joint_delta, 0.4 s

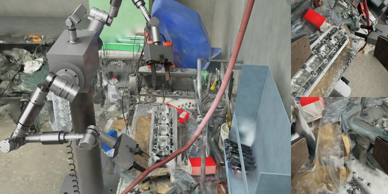R joints 61 -105 -69 -132 32 54 -10, 371 -437 157, 78 2 -62, 0 -100 -2, 78. L joints -74 71 57 -113 -68 -23 -112, 415 -103 423, 19 -70 -69, -74 -57 36, 78. Camera 487 -1560 1301, -9 82 -56, 99 10 0

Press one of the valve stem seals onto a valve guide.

L486689634606657355542500
